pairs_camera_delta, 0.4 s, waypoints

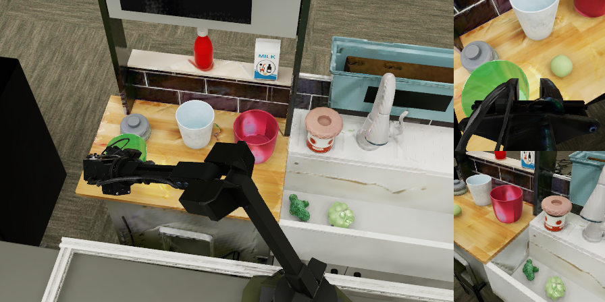R -158 21 1050, 33 -5 94, 78 58 -24, 24. Camera 1091, 0 -58 -82

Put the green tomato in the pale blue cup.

position x=-4 y=-13 z=-25 rotation rx=+0.1 ry=-1.2 rz=+1.8 grip=-1
